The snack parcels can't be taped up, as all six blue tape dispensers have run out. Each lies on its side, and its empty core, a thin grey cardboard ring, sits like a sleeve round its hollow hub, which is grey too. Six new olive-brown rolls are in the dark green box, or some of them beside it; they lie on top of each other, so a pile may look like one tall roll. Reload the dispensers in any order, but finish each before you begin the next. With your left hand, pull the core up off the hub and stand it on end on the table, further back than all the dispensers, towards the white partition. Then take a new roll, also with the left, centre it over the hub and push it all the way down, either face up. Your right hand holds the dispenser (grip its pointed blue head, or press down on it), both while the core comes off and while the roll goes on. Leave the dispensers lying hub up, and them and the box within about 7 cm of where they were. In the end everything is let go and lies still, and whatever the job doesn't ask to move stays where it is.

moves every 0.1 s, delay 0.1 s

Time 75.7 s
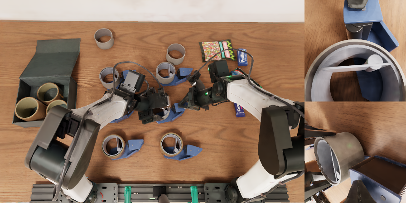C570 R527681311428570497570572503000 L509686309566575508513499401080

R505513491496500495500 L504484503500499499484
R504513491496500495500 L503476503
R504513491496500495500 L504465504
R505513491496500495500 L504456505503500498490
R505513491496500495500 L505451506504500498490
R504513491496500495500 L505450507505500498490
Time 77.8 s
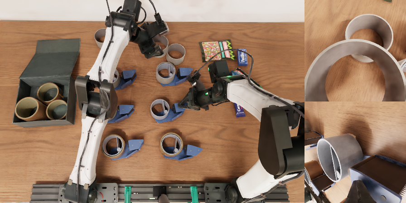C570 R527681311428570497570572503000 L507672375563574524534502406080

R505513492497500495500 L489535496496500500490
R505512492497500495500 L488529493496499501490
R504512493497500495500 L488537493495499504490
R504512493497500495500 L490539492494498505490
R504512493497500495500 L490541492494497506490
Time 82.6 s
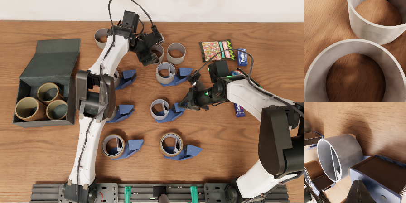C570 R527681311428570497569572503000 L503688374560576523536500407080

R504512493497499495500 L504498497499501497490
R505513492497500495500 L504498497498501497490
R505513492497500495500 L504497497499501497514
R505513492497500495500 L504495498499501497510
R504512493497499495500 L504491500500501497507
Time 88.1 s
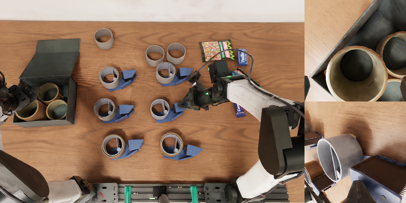C570 R527681311428569497569572503000 L385663306470591528571502571094

R505513492497500495500
R505513492497500495500
R504512493497499495500 L503507499499500498500
R504512493497499495500 L505514499498499496500
R505513492497500495500 L505519497498499496500
R505513492497500495500 L506525496497499496500
R505513492496500495500 L505526496497500496500
R504512493497499495500 L504525498497500496500
R505513492497499495500 L504522498497500496500
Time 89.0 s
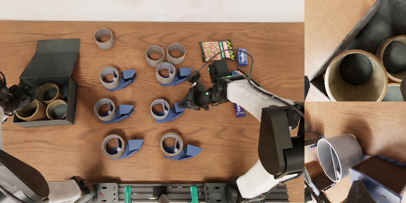C570 R527681311428569497569572503000 L383663307468589531570501571094

R505513492497500495500 L506523496496500495500
R504513492497500495500 L507524494495500494500
R505513492497500495500 L507524494495500494500
R505512492497499495500 L507524494495500494500
R505512493497499495500 L508523495495500494500
R504512492497500495500 L507519496496500495500
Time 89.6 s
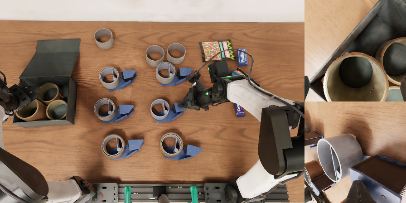C570 R527681311428569497569572503000 L384667307469591529570501571094

R505513492497500495500 L504510497498500497500
R505513492496500495500 L503504498
R504512493497499495500 L502502499
R505513492497499495500
R505513492497500495500
R505513492496500495500
R505513492496500495500
R505513492497499495500 L503509499499500499500
R505513492497499495500 L505518498498500498500
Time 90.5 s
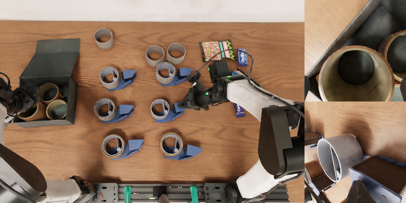C570 R527681311428569497569572503000 L385670305471592526570501571094

R505513492497500495500 L503520498
R505513492497500495500 L501516500
R505513492496500495500 L499510503
R504512493497499495500 L498507504502500502500
R505513492497499495500 L498504504503500502500
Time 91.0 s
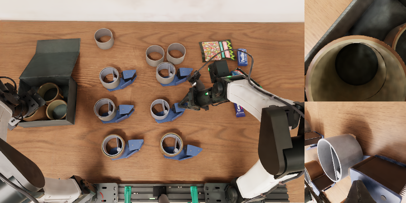C570 R527681311428569497569572503000 L386677304473593525570501572094

R505513492497500495500 L498500504
R505513492497500495500 L498498504
R505513492496500495500 L498497504
R505512493497499495500 L498497504
R505513492497499495500 L498497504
R505513492497500495500 L498497504
R505513492497500495500 L498497504
R505513492496500495500 L498498504
R504512493497499495500 L499498503
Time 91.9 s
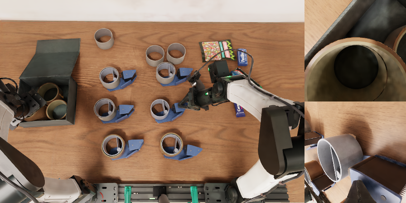C570 R527681311428569497569572503000 L385677305472592526570501572094

R505513492497499495500 L499498502
R505513492497499495500 L499498502
R505513492496500495500 L499498502
R505513492497500495500 L499498502
R505513492497500495500 L500499502
R505513492497499495500 L499498502
R505512493497499495500 L500498502
R505513492497500495500 L500499502
R505513492497500495500 L499498502
R505513492496500495500 L499499501
R505512493497499495500 L499498501
R505513492497499495500 L499498501
R505513492497500495500 L499497502501500501474
R505513492496500495500 L499497501501500501474
R505513492496500495500 L498496501501500501483
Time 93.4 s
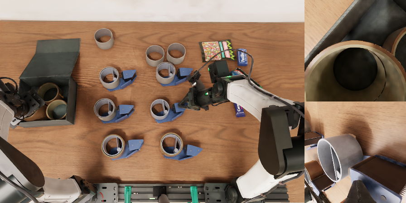C570 R527681311428569497569572503000 L385677305472592527570501572086

R505513492497499495500 L497494501501500501483
R505513492497499495500 L498486501500500501483
R505513492497500495500 L499478500
R505513492496500495500 L498466501
R505513492496500495500 L497456503501501501490
R505513492497499495500 L500451506503499504490
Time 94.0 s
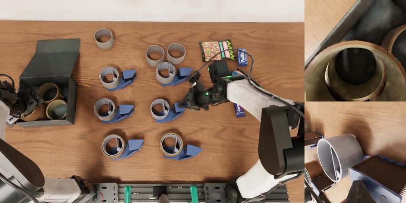C570 R527681311428569497569572503000 L386671305475594523570501572086

R505513492497499495500 L505452507504498506490
R505513492497500495500 L523469501502499504490
R505513492496500495500 L534483495500500503490
R505513492496500495500 L532490493502513502490
R505513492497499495500 L528496491504525502490
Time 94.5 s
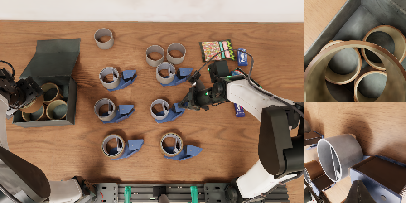C570 R527681311428569497569572503000 L396661309474592529575500566086

R505513492497499495500 L538499493504535502490
R505513492497500495500 L554500496504541502490
R505513492496500495500 L570501494504545502490
R505513492496500495500 L582501495505548502490
R505513492497499495500 L586502493505549503490
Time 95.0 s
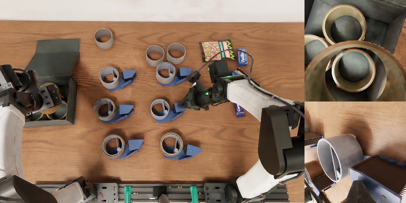C570 R527681311428569497569572503000 L415661308490590542596498526086

R505513492497499495500 L587503493506549503490
R505513492497500495500 L586504492506548503490
R505513492496500495500 L585505490505547502490
R505513492496500495500 L584508490504547502490
R505513492497499495500 L583510490503547502490
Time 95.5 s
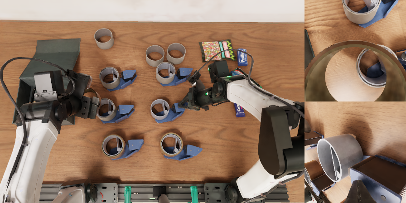C570 R527681311428569497569572503000 L451661309517587547593501463086

R505513492497499495500 L583505492505547502490
R505513492497500495500 L584501495506547502490
R505513492497500495500 L580498496507545501490
R505513492497500495500 L577495498508544501490
R504512493497499495500 L561498495506542501490
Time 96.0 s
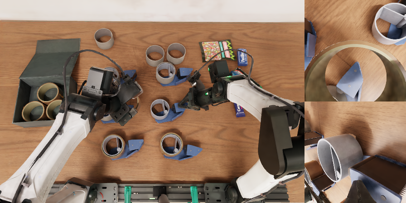C570 R527681311428569497569572503000 L486663308541585532554506416086

R504512493497499495500 L547500493505541501490
R505513492497500495500 L534500495504534500490
R505513492497500495500 L531499497505529499490
R505513492497500495500 L531509497504518499490
R505512493497499495500 L533519495502509500490
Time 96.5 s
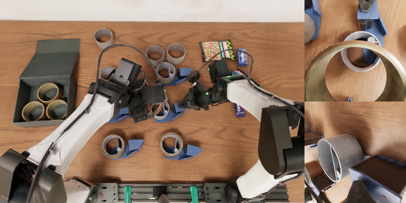C570 R527681311428569497569572503000 L502665308549585518517510402086

R504512493497499495500 L522518495501504499490
R505513492497500495500 L507515495
R505513492497500495500 L496511496
R505513492497500495500 L494511495498498502490
R504512493497499495500 L494510494498498502490
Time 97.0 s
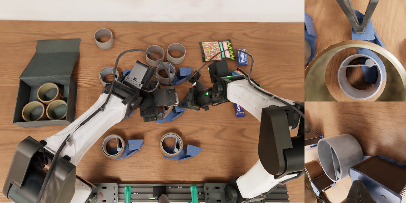C570 R527681311428569497569572503000 L509667308552583518513514402086

R504512493497499495500 L493510493498499502490
R505513492497500495500 L494510493497499502490
R505513492497500495500 L494509493498499502490
R505513492496500495500 L495506495
R504512493497499495500 L497503497
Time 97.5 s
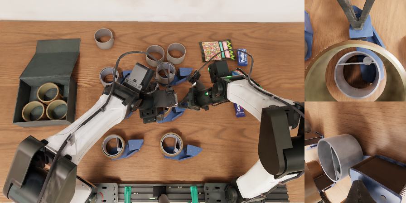C570 R527681311428569497569572503000 L508670307550585517514511402086

R505513492497499495500
R505513492497499495500 L500498500
R505513492496500495500 L500498500
R505513492496500495500 L500498500
R505513492497500495500 L500497500
R505513492497499495500 L500497500
R505513492497499495500 L500497500
R505513492497499495500 L500497500
R505513492496500495500 L500498500
R505513492497500495500
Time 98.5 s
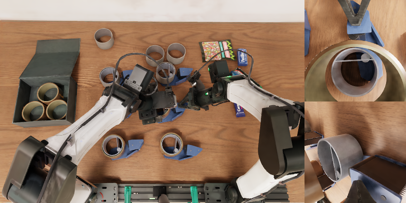C570 R527681311428569497569572503000 L507670307550585518514512402086

R505513492497500495500
R505513492497499495500
R504512493497499495500 L501507501501500502490
R505513492497500495500 L501515501502499504490
R505513492497500495500 L500519500501499504490
R505513492497500495500 L498520499499499503490
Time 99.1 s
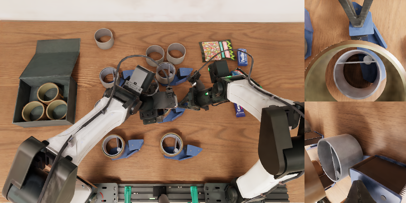C570 R527681311428569497569572503000 L508671307550584521514516402086

R505512493497499495500 L498517499498499502490
R505512493497499495500 L498514499497500502490
R505513492497500495500 L498513499496500503490
R505513492497500495500 L499512499497500502490
R505513492496500495500 L499512499497500502490
R505512493497499495500 L499511499497500502490
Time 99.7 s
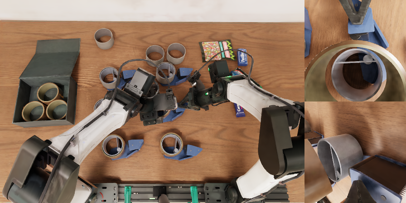C570 R527681311428569497569572503000 L508673307549584521514516402086

R505513492497499495500 L499509499497500502490
R505513492497500495500 L499505500
R505513492496500495500
R505513492496500495500
R505513492497499495500 L500499501
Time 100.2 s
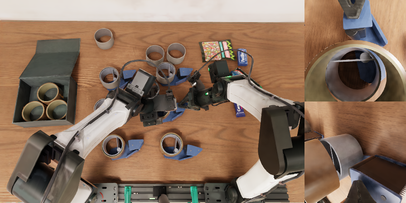C570 R527681311428569497569572503000 L507676306548586519514513402086

R505513492497499495500 L500498502
R505513492497500495500 L500498502
R505513492496500495500 L501498502
R505513492497500495500 L501498502
R505513492497499495500 L501498503
R505513492497499495500 L501498502
R505513492497499495500 L501497502
R505513492496500495500 L501497502
R505513492496500495500 L501498502
R505513492497500495500
R505513492497499495500
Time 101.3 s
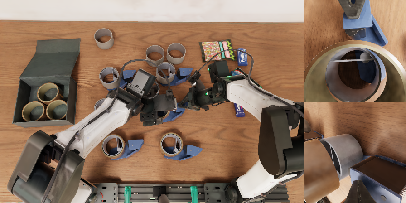C570 R527681311428569497569572503000 L508676307548586519514513402086

R505513492497499495500
R505513492497500495500 L500510499
R505513492496500495500 L501521498499500500490
R505513492496500495500 L501525495
R505513492497499495500 L501526493496500500490
R505513492497499495500 L501518496496499503490
R505513492497500495500 L501513500495498506490
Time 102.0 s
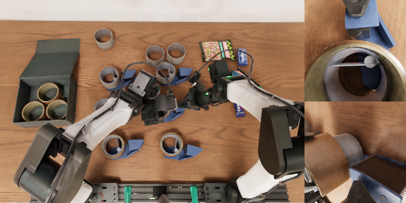C570 R527681311428569497569572503000 L509681308548586519514514402086

R505513492497500495500 L501513500492498508490
R505513492497500494500 L501514499490499509490
R505512493497499495500 L501518499490499509490
R505512493497499495500 L501520499490499509490
R505513492497499494500 L499523495493499507490
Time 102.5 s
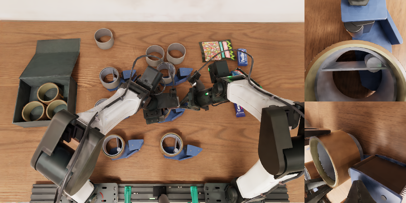C570 R527681311428569497569572503000 L509686309537592508514503401086

R505513492497500494500 L497525491495499504490
R505513492497500494500 L498510494498500501490
R505513492497500494500 L500500497499501499490
R505513493497499494500 L500501497
R505513493497499494500 L500501498
R505513492497499494500 L500501497
R505513493497500494500 L501501497
R505513492497500494500 L501501497
R505513492497500494500 L501501497
R505513492497499494500 L500501497
R505513493497499494500 L500501497
R505513493497499494500 L501501497
R505513493497500494500 L501501497
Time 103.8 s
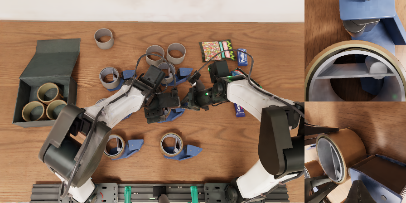C570 R527681311428569497569572503000 L509687309537593507513502401086

R505513493497500494500 L500501497
R505513492497500494500 L500501497
R505513492497499494500 L500501497
R502499499500499497500 L501501497499500500514
R499486507504499500500 L501500497499500499510
R496478508505498503500 L502499498499500499508
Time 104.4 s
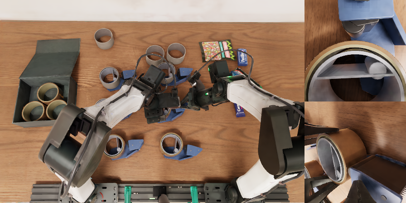C570 R527681310428569497569572502000 L510687309538592506513501401094

R493470509507498506500 L501498499
R504459511509498506500 L500489499
R515448513511497505500 L501479499500499503500
R519441519515497506500 L502467502
R520437528520498506500 L507454510504498500500
